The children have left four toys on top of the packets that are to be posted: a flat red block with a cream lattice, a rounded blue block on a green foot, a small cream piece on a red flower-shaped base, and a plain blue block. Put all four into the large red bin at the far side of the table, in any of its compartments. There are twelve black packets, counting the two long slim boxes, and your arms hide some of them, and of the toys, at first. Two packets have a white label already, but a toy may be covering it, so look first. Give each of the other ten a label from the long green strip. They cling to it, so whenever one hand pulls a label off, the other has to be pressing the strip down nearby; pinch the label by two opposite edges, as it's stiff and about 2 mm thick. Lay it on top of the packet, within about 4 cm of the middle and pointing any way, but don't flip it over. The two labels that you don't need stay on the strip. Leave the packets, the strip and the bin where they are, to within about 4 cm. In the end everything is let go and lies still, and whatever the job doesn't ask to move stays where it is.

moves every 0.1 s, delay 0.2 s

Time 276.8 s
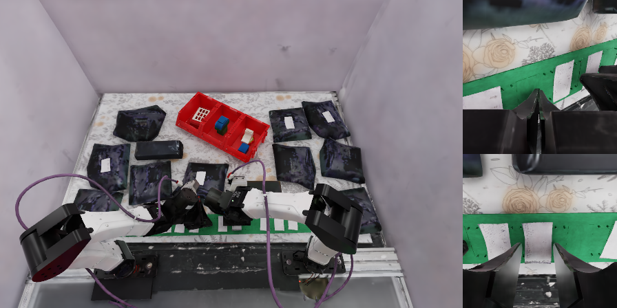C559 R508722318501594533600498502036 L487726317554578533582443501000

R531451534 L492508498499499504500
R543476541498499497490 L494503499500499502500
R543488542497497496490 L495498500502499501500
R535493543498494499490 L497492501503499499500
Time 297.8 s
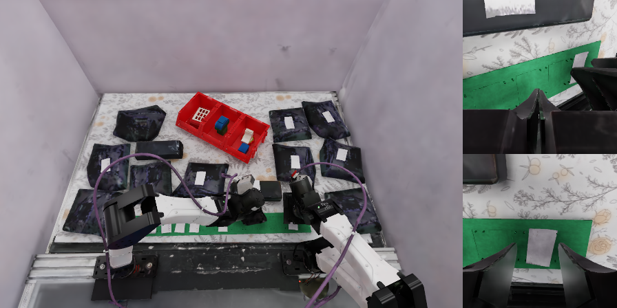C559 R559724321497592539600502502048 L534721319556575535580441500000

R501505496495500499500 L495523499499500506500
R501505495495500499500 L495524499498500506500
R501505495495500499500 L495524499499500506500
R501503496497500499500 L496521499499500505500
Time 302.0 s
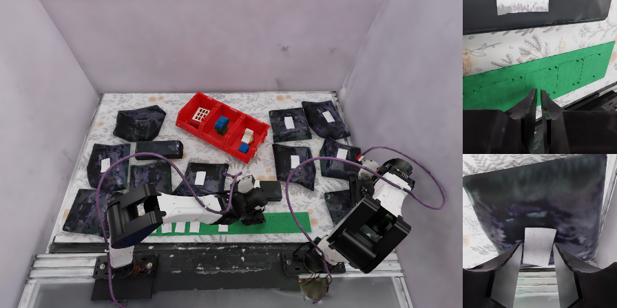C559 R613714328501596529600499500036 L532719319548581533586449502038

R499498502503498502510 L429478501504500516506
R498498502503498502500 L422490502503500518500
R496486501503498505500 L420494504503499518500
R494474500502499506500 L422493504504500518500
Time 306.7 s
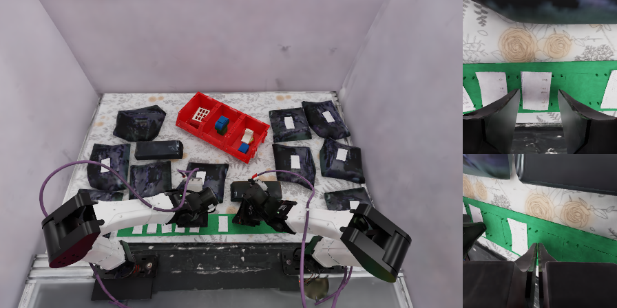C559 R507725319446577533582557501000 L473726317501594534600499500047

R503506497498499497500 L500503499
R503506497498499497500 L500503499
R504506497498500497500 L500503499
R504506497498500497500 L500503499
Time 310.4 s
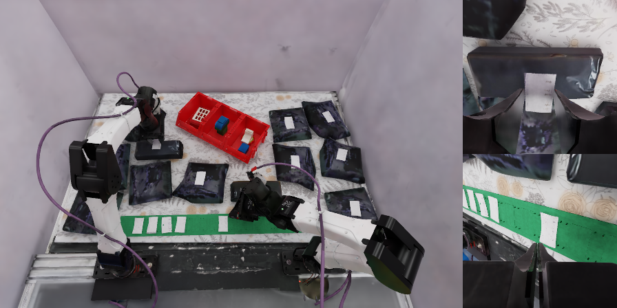C559 R499709320440572536578562507000 L430712393496595531600502506037

R462508505498504500500 L505507504503504498490
R467501510501505505500 L505502502502503498490
R474497513504505509500 L505496503503503498514
R478497513505504510500 L505495503502502498512
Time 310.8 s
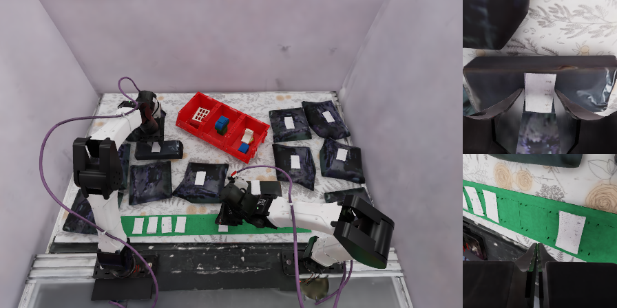C559 R491719316448580529584553503000 L430717393497595531600502503037

R482500511505503509500 L505495503502502498510
R487506508504502507500 L507495502502502497500
R490503507503501506500 L507482498502501497500
R490496507503501506500 L507470494501501497500
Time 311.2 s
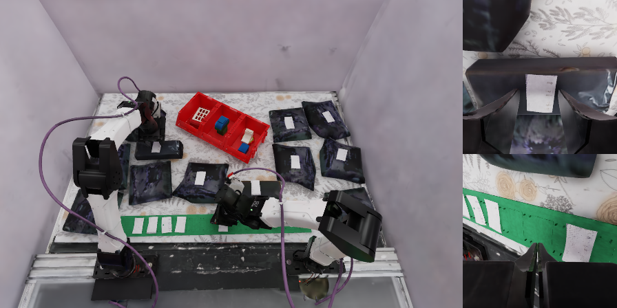C559 R488722318446578532583556503000 L429717394497595532600502502048

R490490507503501507500 L515466473502501497500
R491488507503501507500 L523462451502501496500
R492489506502501506500 L532463430504501496500
R493490505502501505500 L537465423506500495500
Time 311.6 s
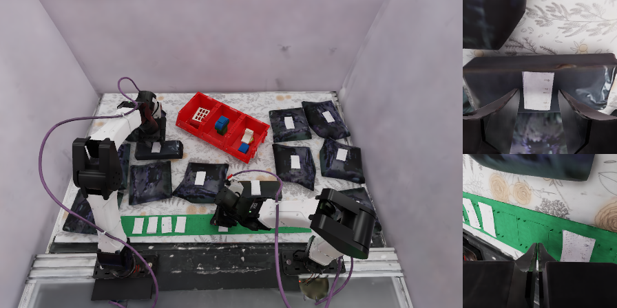C559 R487724318446577532582557503000 L431716388499596529600501501048

R494491505502501504500 L537472424508499495500
R496492503501501504500 L535480426508497495500
R497494503501501503500 L533485426507496495500
R499495502 L532486427507495496500
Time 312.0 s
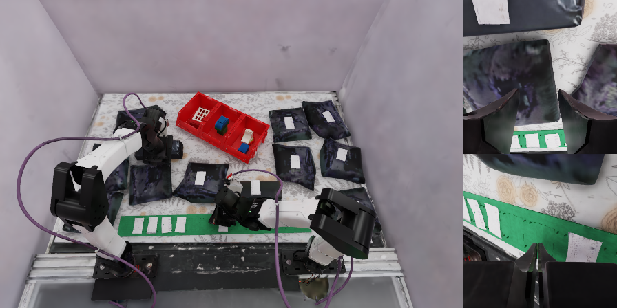C559 R485722319444576533581559503000 L444710361504595531600497497048

R500496500 L531487427507494496500
R500497500 L530488426506493496500
R500498500 L526497427504492497500
L521505429503490498500
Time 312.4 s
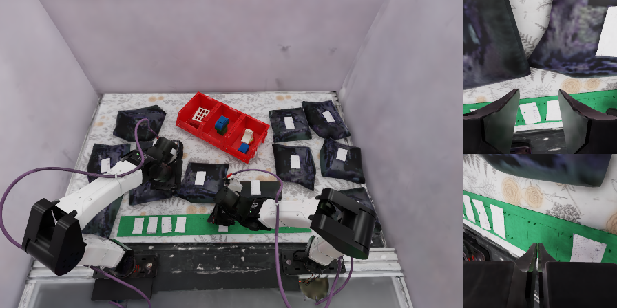C559 R485721319442574534580560503000 L456708336509593535599493493048

L509523453502489500500
L499537476502488501500
L494537497503488501500
L498530507504491499500
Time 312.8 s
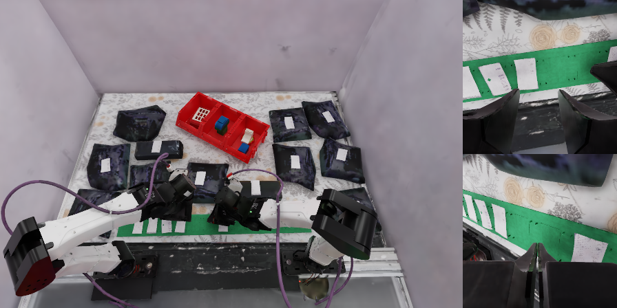C559 R485721319442574534579561504000 L463714316510594534599492493048

L504513511505494498500
L506502512506496497500
L504496510505497498500
L501496508505497499500
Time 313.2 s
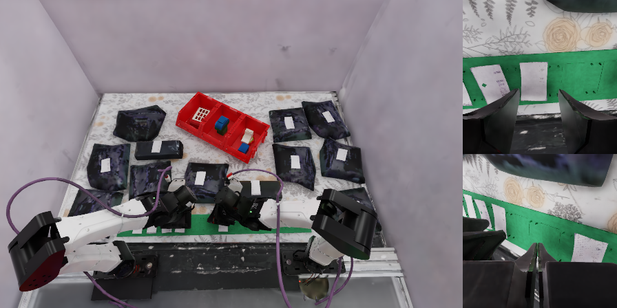C559 R485721319442574534579561504000 L462723316507594535600493499048

L498497506504497500500
L497497505503497501500
L497497504502498501500
L498497503
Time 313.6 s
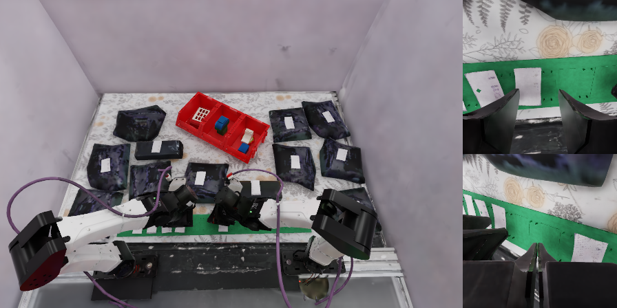C559 R485721319442574534579561504000 L463723317508593537600491500048

L498497502
L499497500
L500497500
L500497500
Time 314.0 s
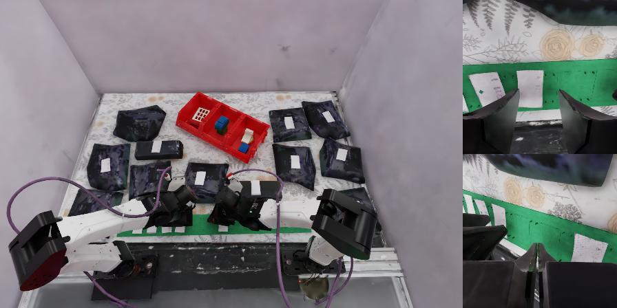C559 R485721319442574534579561504000 L462723318507592538600492501048

L500498500
L501498500
L502498500
L502498501
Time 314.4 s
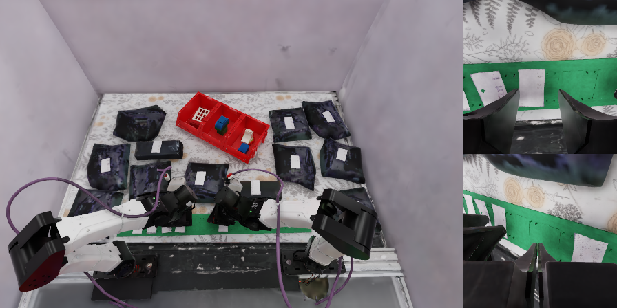C559 R485721319442574534579561504000 L462722317507592538600493501048

L502498501
L502498501
L503498501
L502498501
L502499501
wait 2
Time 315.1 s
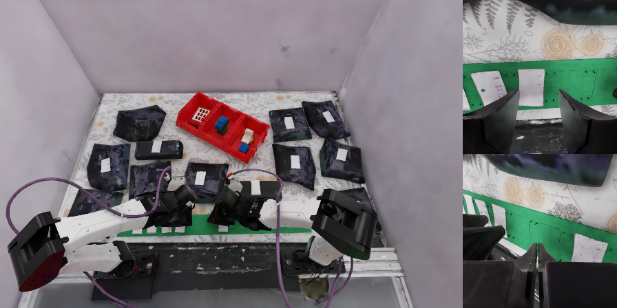C559 R485721319442574534579561504000 L462722318507592538600492501048

hold
R501503500 L500503499499500501500
R502505499499500498500 L499506498499500502500
R503508499499500497500 L498508498498500503500
R503512498498500496500 L497510497497500504500
R504515498498500495500 L495512497497500505500
R505518498497500494500 L496512497497500505500
R506518498497500494500 L496511497497500505500
R505517498497500495500 L496511497497500505500
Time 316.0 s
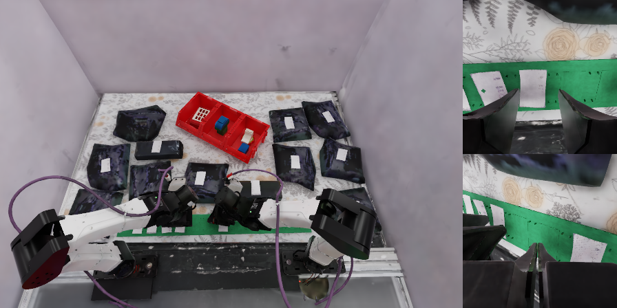C559 R485723319443575534580559503000 L461724317504593536600495501048

R504515498498500495500 L496509497497500504500
R504514498498500496500 L497508498498500503500
R504512498498500496500 L498506499
R503510499498500497500 L498506498
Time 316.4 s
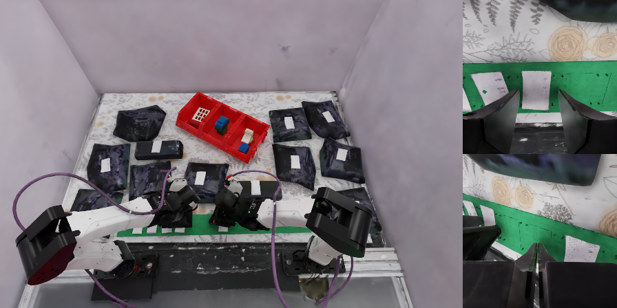C559 R486725318445577532582557502000 L460726316501594534600498501048

R503509499498500497500 L498505498
R503509499499500497500 L499505498
R502509499499500497500 L499505498
R502508499 L498505499
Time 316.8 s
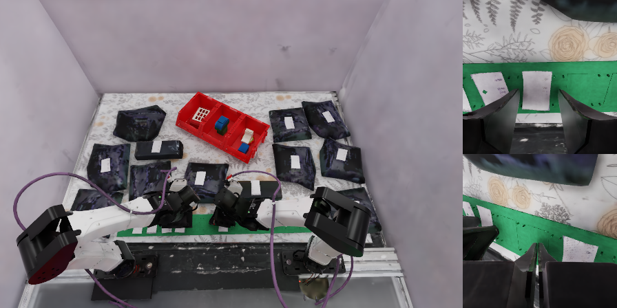C559 R486726318446578532582557502000 L460726316501594534600498501048

R502506499 L498504499
R502506499 L499503499
R503506499 L499503499
R503506499 L499503499
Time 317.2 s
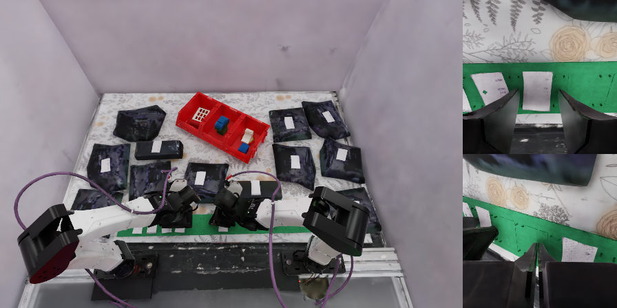C559 R486726318446578532582557502000 L460726316501594533600499501048

R503506500 L498502500499500502479
R503506499 L498501499499500502479
R503506500 L499501499499500501484
R503506499 L499501499499500501491
R503506499 L499496499499500501491
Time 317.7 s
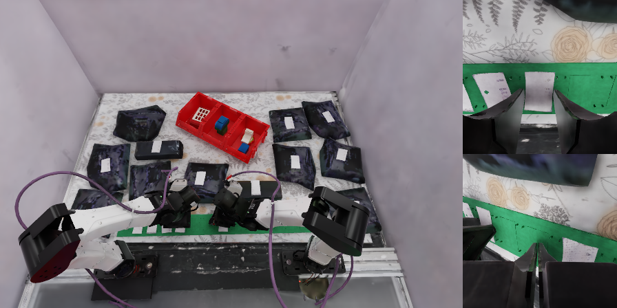C559 R486726318446577532582557502000 L460726316499594533600500501036

R503506499 L499491499499500501491
R504506499 L499477499500500500490
R504506499 L499464499502500500490
R504506499 L497441504504500499490
R504506499 L493425508506500500490
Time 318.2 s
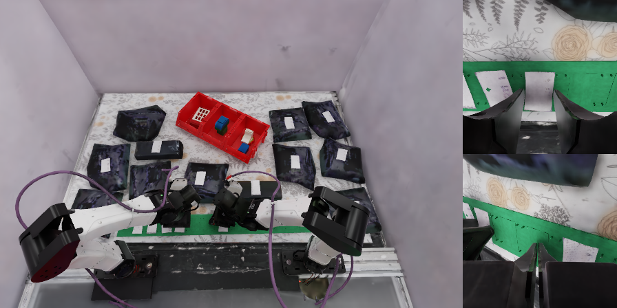C559 R486726319446577532582557502000 L460723317499594533600501501036

R504506499 L478434529507500502490
R504506499 L463453547506500505490
R504506499 L448480564505500507490
R504506499 L449494570504504507490
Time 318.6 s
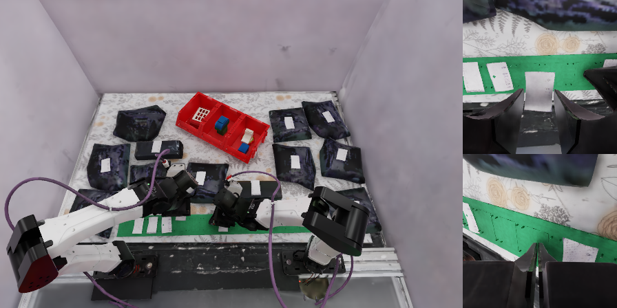C559 R486726319446577532582557502000 L460702326503591541600494504037

R503506498 L460497575505508504490
R503506498 L469496581507510501490
R503506499 L473492587510511499490
R504506499 L473490590511511498490
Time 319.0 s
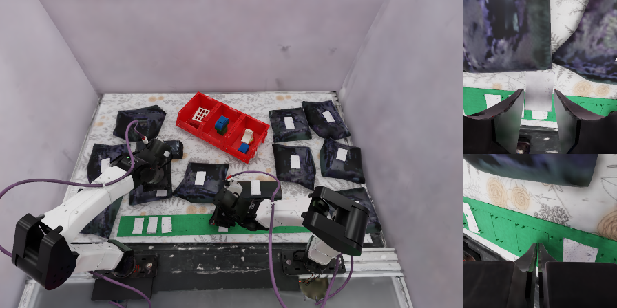C559 R486726319446577532582557502000 L442703347494591541599502510037

R504506499 L472490591512510498490
R504506499 L471489591512509499490
R504506499 L471489590512509499490
R504506499 L470489590512508499490
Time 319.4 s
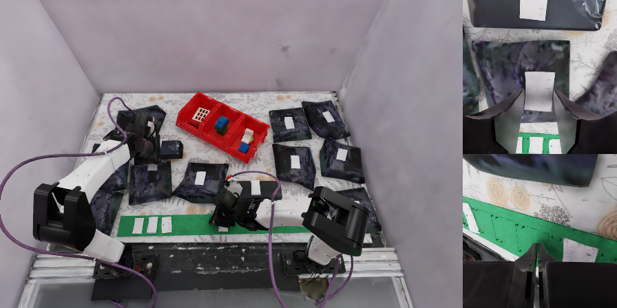C559 R486726319446577532582557502000 L430704372495588546600502508037

R504506499 L469489590512507499490
R504506499 L468489588512506499490
R504506499 L468491587511506499490
R503506498 L467491586511506499490
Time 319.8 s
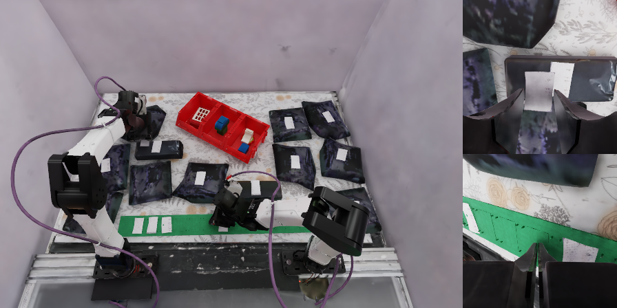C559 R486726319446577532582557502000 L419704399495585553600502506037

R503506498 L472500572509506499490
R504506499 L477510555506505499490
R504506499 L488519530503505499490
R504506499 L496521517501505499490
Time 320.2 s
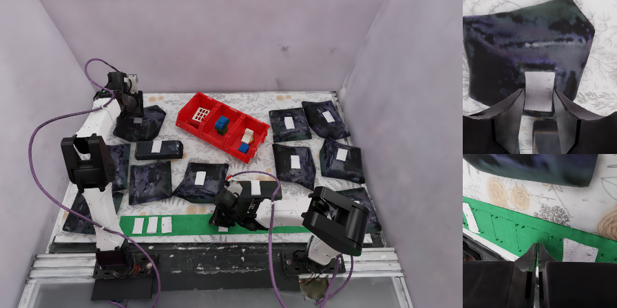C559 R486726319446577532582557502000 L407706425496579562600501505036

R504506499 L501511508502505499490
R504506499 L502499508504504499490
R504506499 L502493508505503499514
R503506498 L501493506504503499512
